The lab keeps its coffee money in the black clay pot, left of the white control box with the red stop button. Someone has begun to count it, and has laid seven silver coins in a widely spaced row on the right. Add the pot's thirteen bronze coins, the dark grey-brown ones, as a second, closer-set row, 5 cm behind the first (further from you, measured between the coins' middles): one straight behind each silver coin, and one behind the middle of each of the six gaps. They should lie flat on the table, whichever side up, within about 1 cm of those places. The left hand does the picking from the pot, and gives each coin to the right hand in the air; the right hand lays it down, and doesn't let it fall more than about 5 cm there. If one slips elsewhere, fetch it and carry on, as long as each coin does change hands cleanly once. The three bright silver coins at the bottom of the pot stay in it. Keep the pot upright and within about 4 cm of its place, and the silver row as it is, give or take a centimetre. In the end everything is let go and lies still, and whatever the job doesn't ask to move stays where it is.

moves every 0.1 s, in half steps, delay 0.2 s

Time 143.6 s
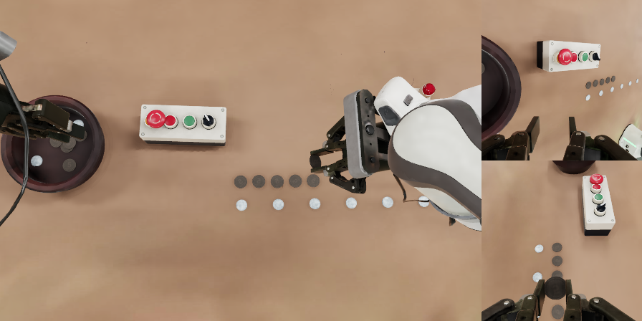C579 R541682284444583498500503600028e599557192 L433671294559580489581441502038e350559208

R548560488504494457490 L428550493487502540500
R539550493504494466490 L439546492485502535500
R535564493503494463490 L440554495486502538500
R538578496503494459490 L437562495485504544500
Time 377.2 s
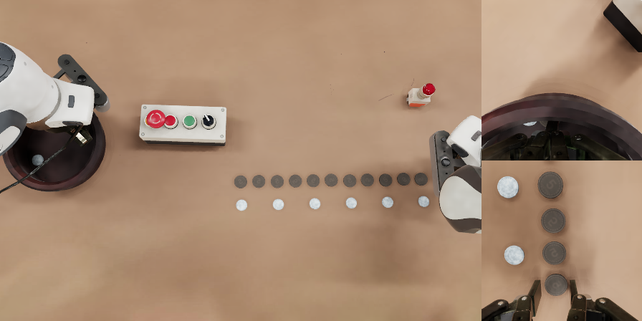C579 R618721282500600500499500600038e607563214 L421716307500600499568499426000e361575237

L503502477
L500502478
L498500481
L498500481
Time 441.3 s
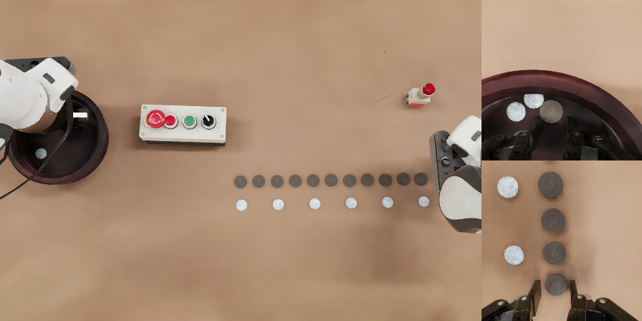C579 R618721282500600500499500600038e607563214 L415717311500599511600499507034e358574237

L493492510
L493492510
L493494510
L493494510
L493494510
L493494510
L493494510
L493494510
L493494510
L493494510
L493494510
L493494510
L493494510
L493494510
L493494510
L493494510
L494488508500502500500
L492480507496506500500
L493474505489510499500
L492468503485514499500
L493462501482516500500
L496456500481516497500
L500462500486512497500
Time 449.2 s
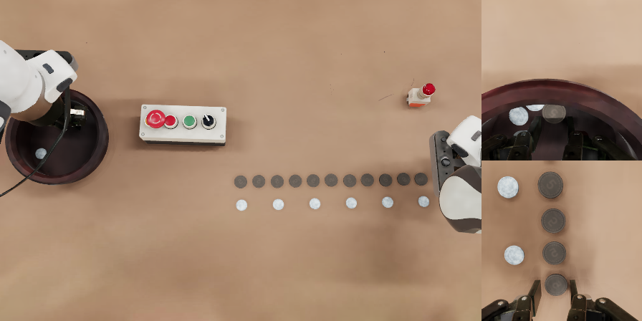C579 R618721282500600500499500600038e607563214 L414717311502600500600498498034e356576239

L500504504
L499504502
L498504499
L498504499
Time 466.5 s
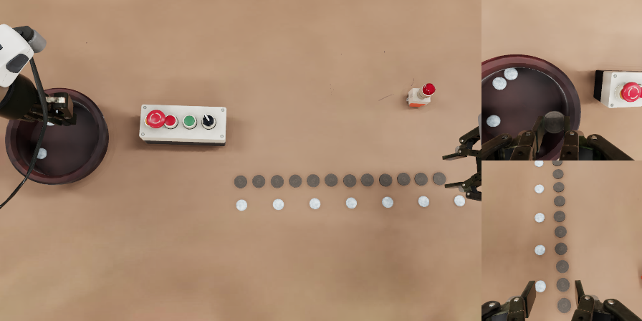C579 R603690280462592499501502600050e606557188 L424687306529596499596471502026e350563220

R408448519505498538500 L537438476505502464490
R405448520506498537500 L538438477505502462490
R432460520504498527500 L521450484506502474490
R432460520505498525500 L523450485506500474490
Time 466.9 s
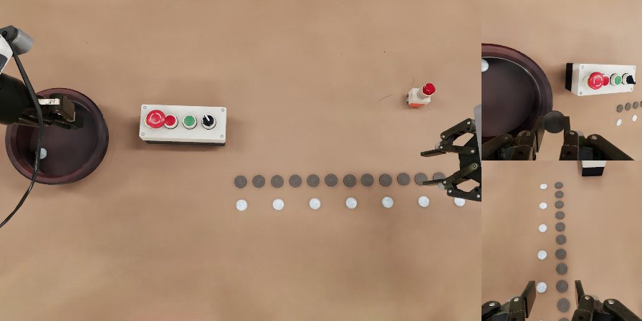C579 R587683281444583498501502600050e606557187 L432680301549587499587451502026e350561215

R425458520506498528500 L533448483505500471490
R411454522506498532500 L544444480506500465490
R434464520505498525500 L530452484506502474490
R431466521505500525500 L531452482506502474490
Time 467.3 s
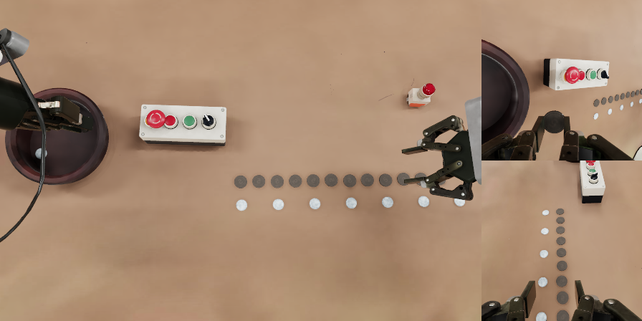C579 R576678281434575498500503600050e606557187 L439675299561580499580440503026e350560212

R424466522506500528500 L538448481506502470490
R410462524507500530500 L552444477507502463490
R431474521506500523500 L537452480505502471490
R429478520504500522500 L539452479505502471490
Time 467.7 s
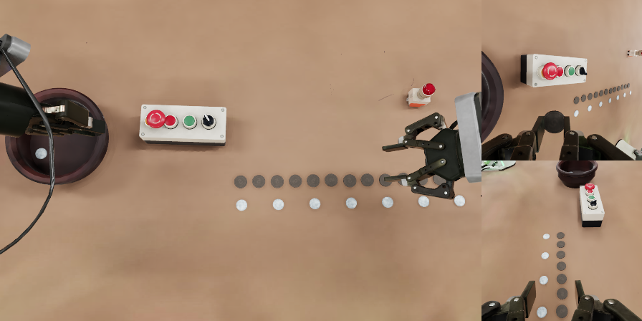C579 R567674282426568499500502600050e606557187 L444673297569572500572431503026e351560211

R422478521505500525500 L547448481505502467490
R409476521504500529500 L558446478505502462490
R429488520504498522500 L544454484506504470490
R427494521503498521500 L547456486506504470490
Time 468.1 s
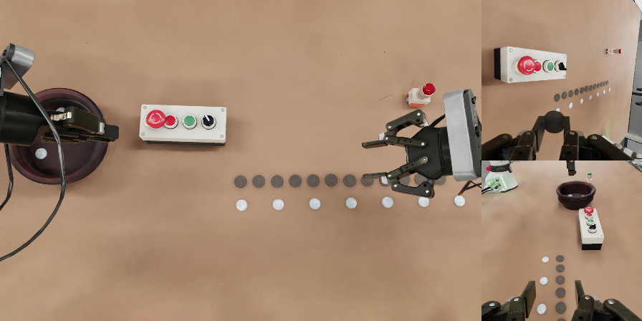C579 R556669282419559500501501600050e605557187 L452669294578563501563422503026e351560211

R420492525504500524500 L555456489505502464490
R406488527504500529500 L569454488505502458490
R428496527503500521500 L555462494505502467490
R426496528503500521500 L557462497506502465490
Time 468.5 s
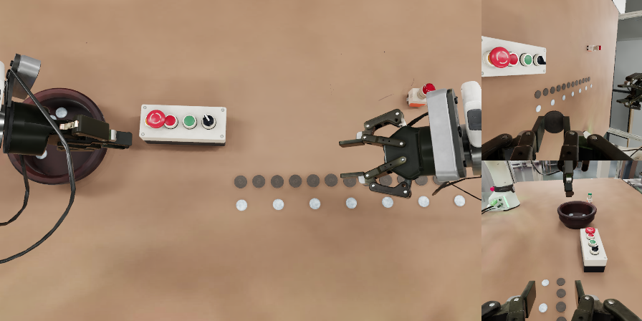C579 R544665282412547500500501600050e604557189 L460666289586550500550414503026e351560212

R419494531504500524500 L563456503506500461490
R405488533505500530500 L574450504506500456490
R427496530504500522500 L560454510507498463490e505514534
R424500531504500522500 L562454515507498463490e506518541
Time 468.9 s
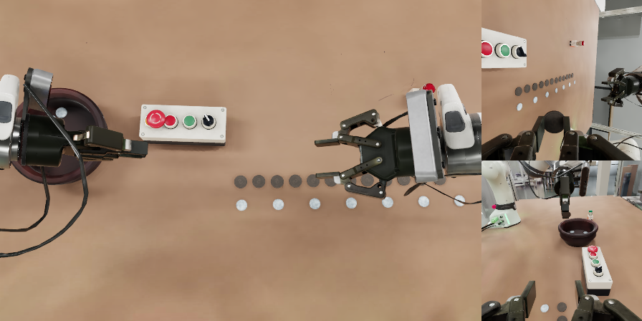C579 R534663282408539499500502600050e603557192 L466665286591541500541409503026e352561215

R418498535504502527500 L567452518507498459490
R404494535504502531500 L576448518509496455490
R426502532504500524500 L558454522507496463490
R421506532504500524500 L558458527507496463490
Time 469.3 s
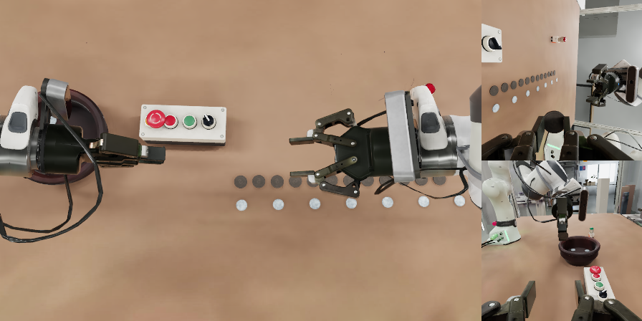C579 R523660282404527499500501600050e601558197 L474664283596527499527404503026e352564221

R416502534504502529500 L561456531507494459490
R407500534504504533500 L567452531509494455490
R399504532503502530500 L553458533509494464490
R403510532504502524500 L535464538508492475490
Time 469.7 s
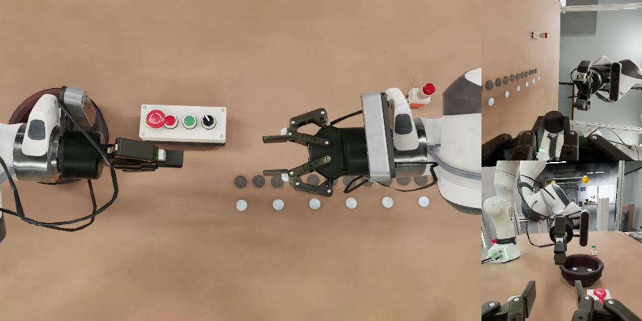C579 R511657282401512499499502600050e597560204 L483662281599511498511401503026e353568230

R411512534504504520500 L520462541509492482490
R425512534505504516500 L510456538510492485490
R437512531504504511500 L507454535509492487490
R449512530504504506500 L506454532509492487490
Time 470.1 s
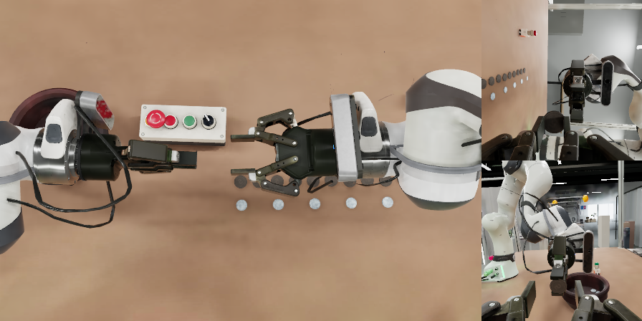C579 R498657282400501498499502600050e593563211 L487663282600505498505400504026e354572235

R456510529504504504500 L503464526507494490490
R461512529504506504500 L501476516505496494490
R468514529505506503500 L498488508
R470518528504506502500 L497494501
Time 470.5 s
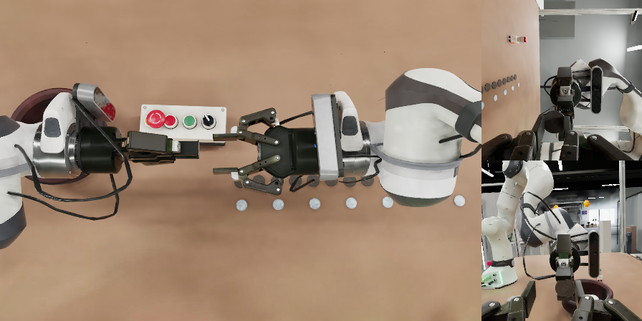C579 R493656283400499498498502600050e591564214 L488658286600500501500400501026e354573236

R470520528504506500500 L496498498
R468520529504506500500 L497500496
R463520529504506500500 L497500496
R468522529504506500500 L497500496
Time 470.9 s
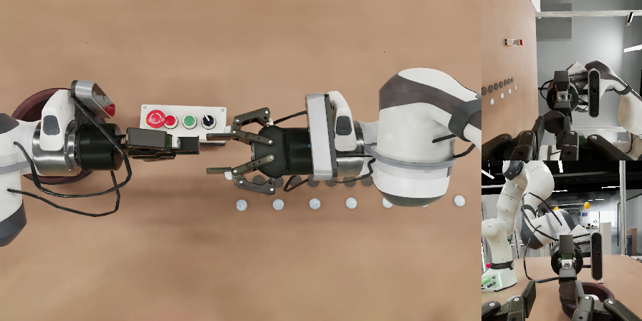C579 R491655283400498498498502600050e590564214 L488657286600499501499400500026e354573236

R474522529503506499500 L497500496
R480522530503506499500 L497500496
R485522530503508499500 L497502496
R485522530503508499500 L497502496
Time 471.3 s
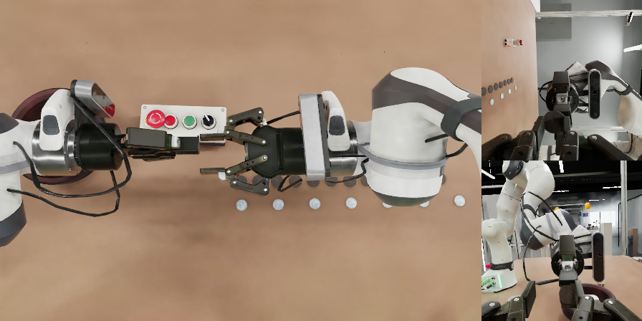C579 R489655282400498497497502600050e590565214 L488657286600499501499400500026e354572235

R486522529503508499500 L497504496
R485520521 L497502496
R488514514
R494508508
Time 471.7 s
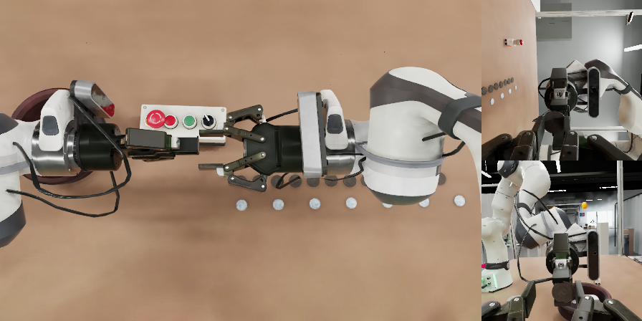C579 R488657285400498500500501600050e589565215 L488657286600499501499400500026e354572235

R498502504
R502496501
R503494499
R504494497
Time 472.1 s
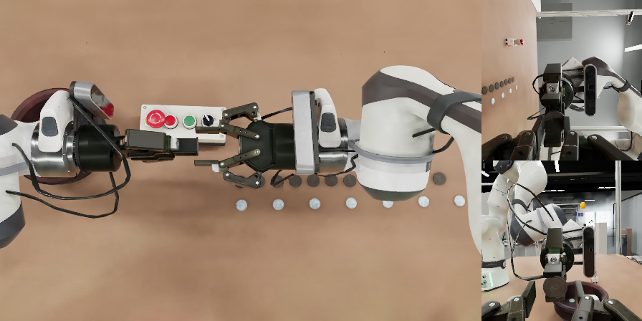C579 R487659286400498501501501600050e588566218 L487657286600499501499400500026e354572235

R504494497
R504494497
R504494497
R504494497
R504494497
R504494497
R504496497500500500460
R504496497500500500460
R502498496500500500460
R502500496500500500467
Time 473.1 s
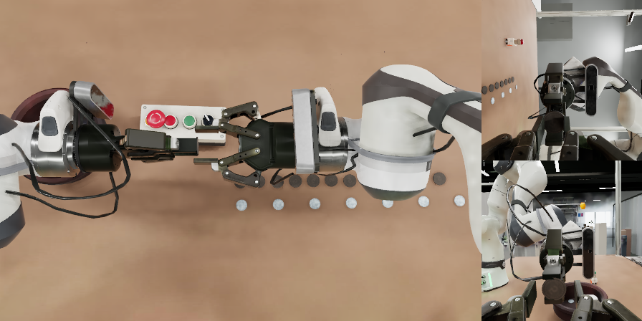C579 R487658287400498501501500600033e588566218 L487657286600499501499400500026e354572235

R504500497500500500472
R504500497500500500472
R504500497500500500472
R504500497
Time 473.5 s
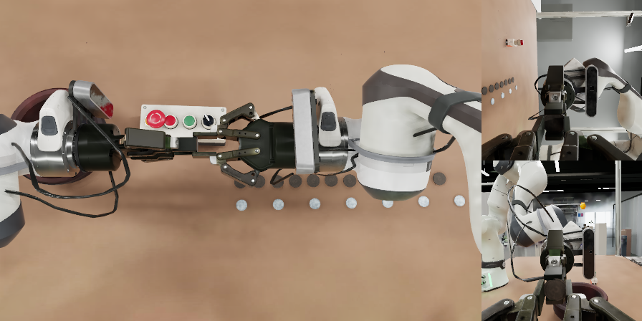C579 R487658286400498501501500600028e588566217 L487657286600499501499400500026e354572235

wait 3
L500502500502500501514
L500502500502500501512
R531504500499500493490 L475502501502500501512
R561506499500500487490 L453502501502500501507
R581506498500498482490 L435500501
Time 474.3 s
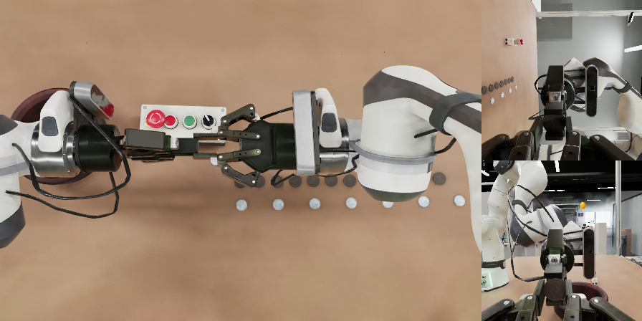C579 R487658286400498501501500600028e589566216 L487657286600499501499400500039e353572234

R596504497499498475490 L420498498
R599504494497496470490 L416498494
R598506491497496465490 L415498491
R598506489497496465490 L418498490
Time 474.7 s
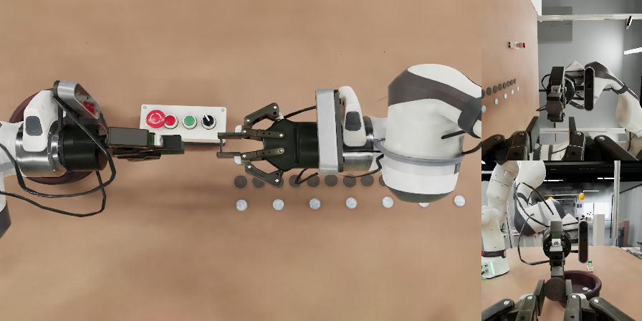C579 R498660287400507502502499600028e592563213 L480658287600499503499400500038e351570232

R598508489497498465490 L420496489
R598512489497498465490 L420496489
R572510491497498474490 L441496488
R572510491496498476490 L444496487
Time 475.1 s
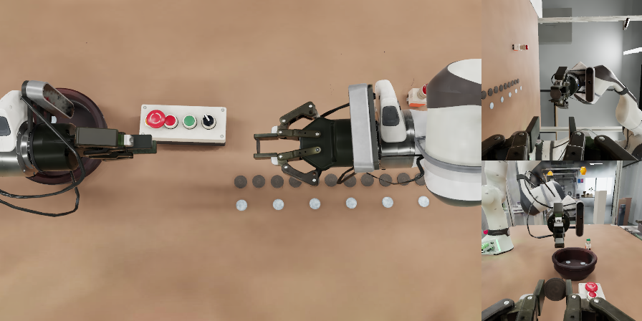C579 R513662287403524501501499600028e597560204 L469658287600499503499400499038e348567228

R578516492497498474490 L445496488
R590520494496498471490 L441496488
R571512497497498479490 L449496490
R573510497497498479490 L455496491
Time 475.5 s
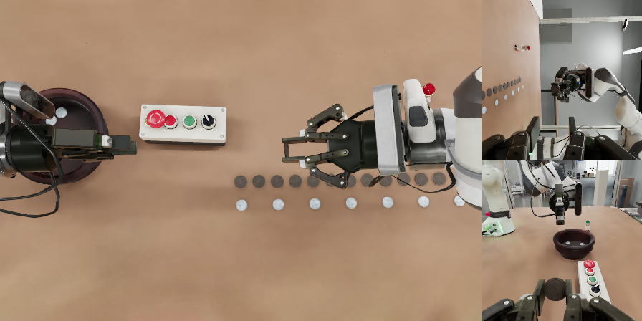C579 R527665285407538501501499600028e600558197 L460658287600499503499400499038e346565224

R578514497496498476490 L462496490
R589520496496498471490 L465496489
R571514497497498479490 L471496490
R573512497497500479490 L479496492
